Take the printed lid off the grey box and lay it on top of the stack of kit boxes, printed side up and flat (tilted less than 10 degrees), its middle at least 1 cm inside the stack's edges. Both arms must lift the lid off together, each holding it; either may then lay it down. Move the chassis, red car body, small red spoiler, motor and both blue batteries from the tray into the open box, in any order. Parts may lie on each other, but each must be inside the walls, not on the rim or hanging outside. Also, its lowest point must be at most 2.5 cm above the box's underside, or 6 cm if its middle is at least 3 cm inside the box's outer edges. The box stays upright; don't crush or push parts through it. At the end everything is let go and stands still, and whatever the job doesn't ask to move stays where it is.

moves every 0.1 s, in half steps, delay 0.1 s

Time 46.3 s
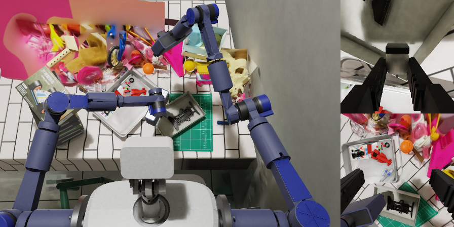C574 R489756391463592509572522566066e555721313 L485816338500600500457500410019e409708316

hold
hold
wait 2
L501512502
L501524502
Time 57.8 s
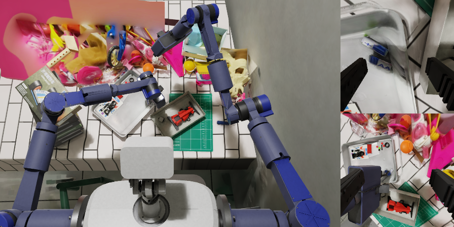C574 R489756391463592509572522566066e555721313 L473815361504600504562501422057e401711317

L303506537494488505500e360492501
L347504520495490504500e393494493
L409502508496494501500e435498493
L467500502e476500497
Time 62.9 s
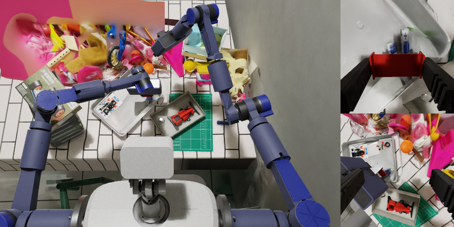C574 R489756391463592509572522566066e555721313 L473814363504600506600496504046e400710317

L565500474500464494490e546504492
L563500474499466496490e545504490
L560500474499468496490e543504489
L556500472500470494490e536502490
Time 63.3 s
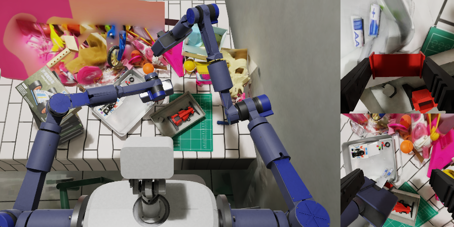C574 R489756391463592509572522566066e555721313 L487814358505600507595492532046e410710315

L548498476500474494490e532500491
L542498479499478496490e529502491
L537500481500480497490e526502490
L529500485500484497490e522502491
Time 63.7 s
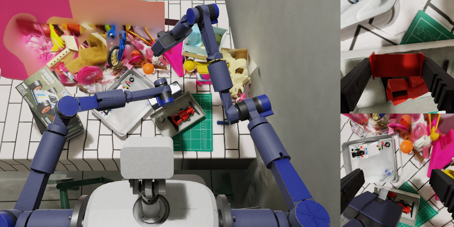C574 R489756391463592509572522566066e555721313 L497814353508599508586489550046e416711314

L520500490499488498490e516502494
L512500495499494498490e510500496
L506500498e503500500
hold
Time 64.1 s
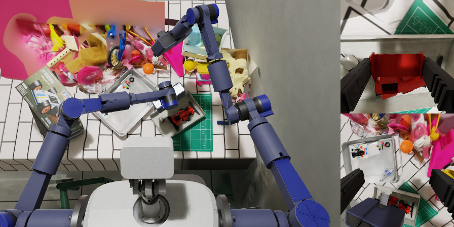C574 R489756391463592509572522566066e555721313 L501814351508599508582488556046e419711312

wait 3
L502510499
L502522499
L503528497
L503528497
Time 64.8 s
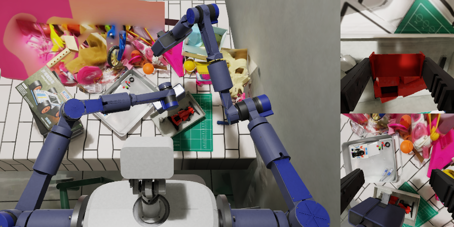C574 R489756391463592509572522566066e555721313 L501817351509599508582488557046e420713312

L503516497
L502516499
L500526500
L499528498
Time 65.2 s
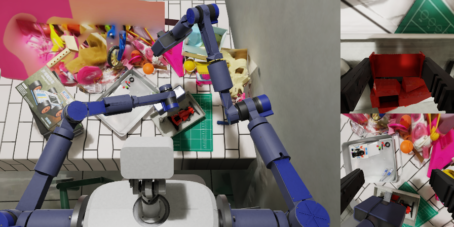C574 R489756391463592509572522566066e555721313 L501821350509599508581488557046e421716311

L500528497
L500520500
L502508499500500500514
L500502500500500500512
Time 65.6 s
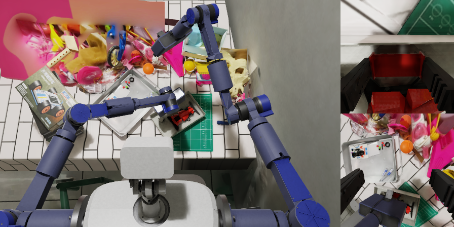C574 R489756391463592509572522566066e555721313 L501826350509599508582489557050e422719310

hold
hold
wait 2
L500482500
L500464500
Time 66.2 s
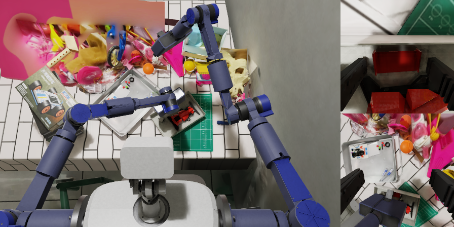C574 R489756391463592509572522566066e555721313 L501826350508599508582489557058e422718310

L501444502500500500464
L501430502500500500464
L500458503501500502478
L500488503501500502493
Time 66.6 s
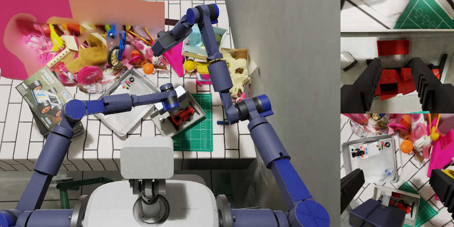C574 R489756391463592509572522566066e555721313 L502815350508599508582488556027e421712312

hold
hold
hold
hold
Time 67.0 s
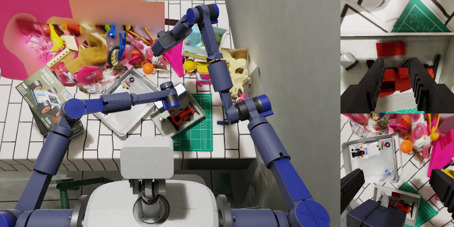C574 R489756391463592509572522566066e555721313 L502813351508599509582488556023e420711312

L481502509501506502500e484500506
L431508531505522509500e454500517
L382512551508538515500e423500525
L359512558509544519500e408498525
L371510547506540519500e417500517
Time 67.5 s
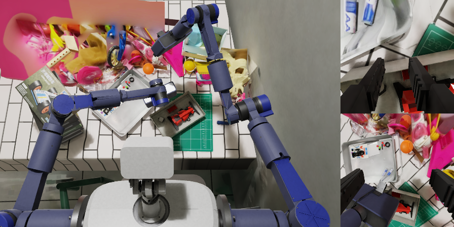C574 R489756391463592509572522566066e555721313 L485816357502599511593494536023e410711315

L413506528502524511500e444500509
L467502511501508504500e477500504
L494500502
hold
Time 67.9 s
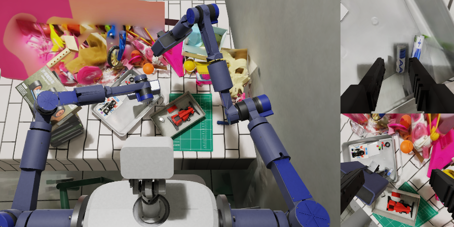C574 R489756391463592509572522566066e555721313 L468817363496599514598501522023e399711318

hold
hold
Le498500501
Le498500501
Le498498501
Le498498501
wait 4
L500516500500502500500e502510499
L503544500500510500500e509528495
L504550499500510500500e512532495
L502524499e506516498
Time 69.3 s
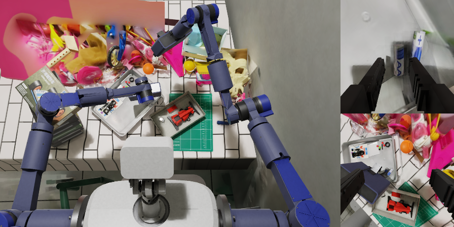C574 R489756391463592509572522566066e555721313 L469822363497599514598500517023e400714317

L500506500
hold
hold
hold
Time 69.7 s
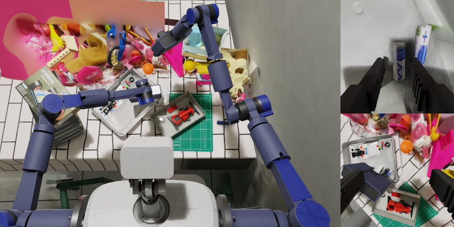C574 R489756391463592509572522566066e555721313 L469825362497599513599500517023e400716317

L500502503
L498504504
L500506503
L500506503
L498506501
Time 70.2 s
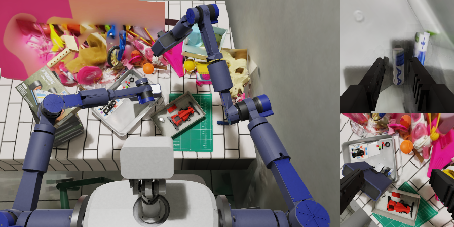C574 R489756391463592509572522566066e555721313 L469825364497599514599500517023e401716317

L500506500
L500508500
L500506500
L500504500
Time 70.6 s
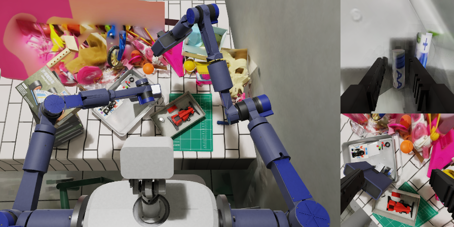C574 R489756391463592509572522566066e555721313 L469826364497599514599500517023e401717316

L500506500
L500508500
L500506500
L500506497
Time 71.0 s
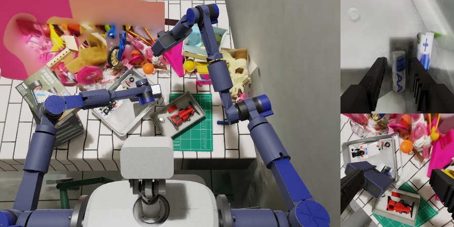C574 R489756391463592509572522566066e555721313 L469828364497599514599500517023e401718316

L500506500
L500506500
L500504500
hold
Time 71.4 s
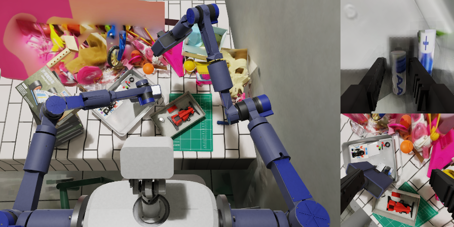C574 R489756391463592509572522566066e555721313 L469829364497599514599500517023e402719316

hold
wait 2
L500502500500498500484
L500500500500498500484
L500500500500500500494
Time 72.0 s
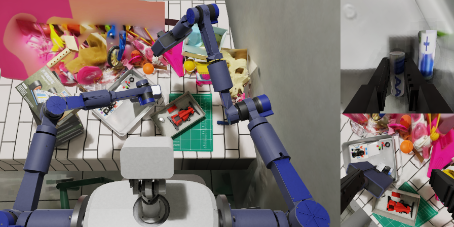C574 R489756391463592509572522566066e555721313 L469829364497599514599500517013e402719316

L500500500500500500494
L500500500500500500494
L500482500
L500464500
L500440500
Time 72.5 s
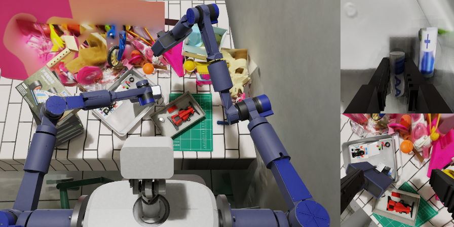C574 R489756391463592509572522566066e555721313 L469828363497599514599501516013e402718316

L500418500
L500448503
L500488503
hold
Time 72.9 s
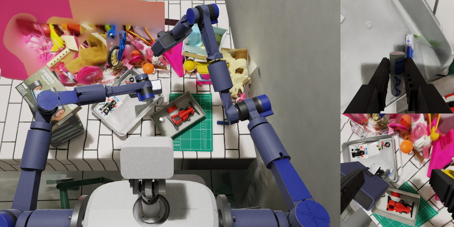C574 R489756391463592509572522566066e555721313 L470814364498599515599500516013e399710318

hold
hold
L505500496500504500490e503500500
L523500480500518500490e507498499
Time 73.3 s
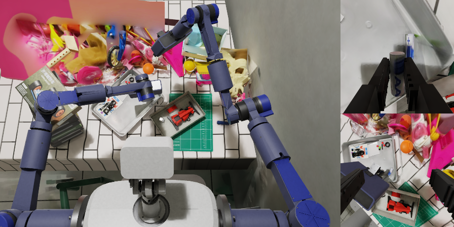C574 R489756391463592509572522566066e555721313 L470815364498599515599500516013e400710317

L542500460498538501490e514494498
L558500441497552500490e521490497
L567500428499562498490e524488497
L569498418500568500490e526488496
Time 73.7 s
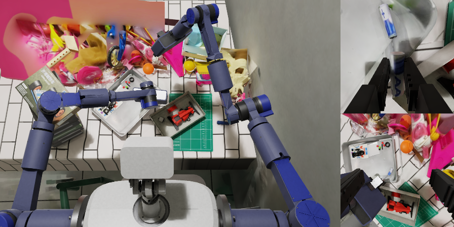C574 R489756391463592509572522566066e555721313 L479816353502599513599500484013e402709317

L567498409500570500490e530488495
L561500406502570499490e527488495
L552500411502564499490e526490493
L539500423500554500490e524492494
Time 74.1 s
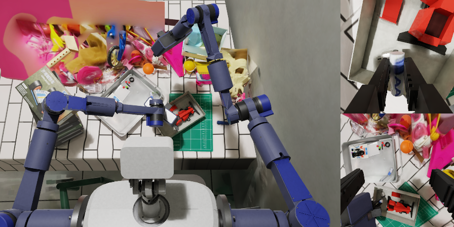C574 R489756391463592509572522566066e555721313 L493816333509599510577500436013e408707316

L528502441500540500490e517494495
L516500464500524500490e511496498
L505500488500508500490e504498499
hold
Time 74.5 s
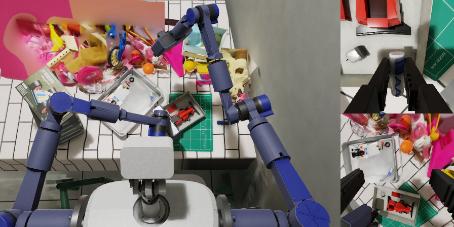C574 R489756391463592509572522566066e555721313 L498816323511599507558500418013e411706315

hold
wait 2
L500512500
L500524500
L502528499
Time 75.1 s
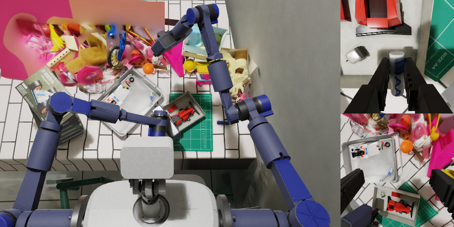C574 R489756391463592509572522566066e555721313 L498817323511599508557500418013e412706315

L500528500500502500490
L500516500
L500516500
L500524500
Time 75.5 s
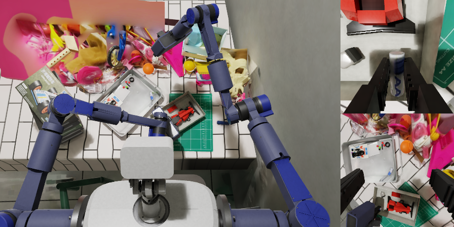C574 R489756391463592509572522566066e555721313 L498822323511599508557500418013e413709315

L500528497
L502528499
L500520500
L499508498500500500515
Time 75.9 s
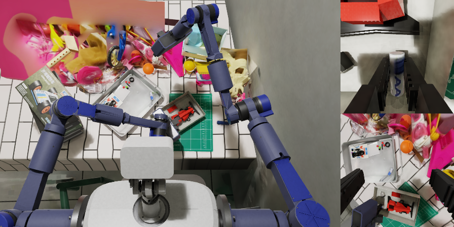C574 R489756391463592509572522566066e555721313 L498827323511599508557500418013e414712314

L500500500500500500515
L500500500500500500508
hold
hold
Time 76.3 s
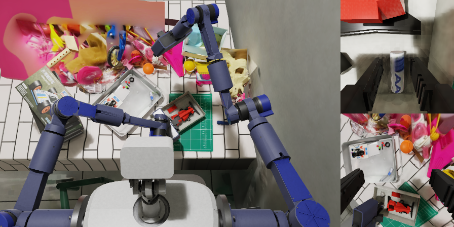C574 R489756391463592509572522566066e555721313 L498828323511599508557500418026e414712314

hold
L500482500
L500464500
L501444502500500500495
L501430502500500500495
L500458503
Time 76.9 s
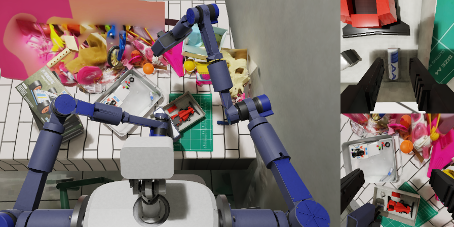C574 R489756391463592509572522566066e555721313 L499819322511599508556500417024e413708315

L500490503
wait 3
L498500504500498500500e498500501
L495502515503490500500e496502501
L490502531504478499500e494506502
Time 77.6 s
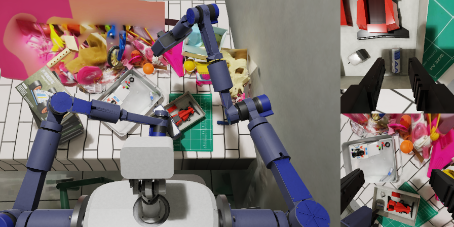C574 R489756391463592509572522566066e555721313 L499815324512599509557500418022e412705315

L483504544506468500500e491508502
L478504554506460500500e491510502
L473504561507456499500e489512502
L469504570511450498500e487514503
